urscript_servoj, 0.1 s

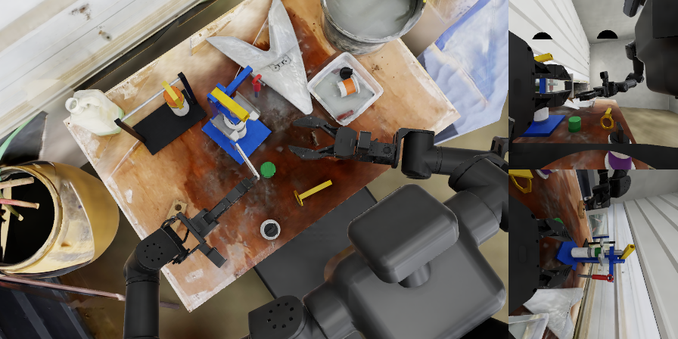R joints 25 -47 26 -129 -23 -2 -1, 359 -49 101, 71 68 -19, 69 -72 0, 64. L joints -42 80 -68 -103 -50 -49 39, 313 141 169, 15 -99 0, 0 0 -100, 28. Camera 226 175 1210, 10 -7 -99, -57 -82 0
servoj([0.4399, -0.8255, 0.4556, -2.2494, -0.3949, -0.0387, -0.0254]) # right
rq_move(103) # right
servoj([-0.7379, 1.3969, -1.1831, -1.7964, -0.8684, -0.8469, 0.6891]) # left
rq_move(190) # left

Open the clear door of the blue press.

rq_move(101) # right
servoj([-0.7385, 1.3975, -1.1812, -1.7920, -0.8628, -0.8453, 0.6869]) # left
rq_move(166) # left
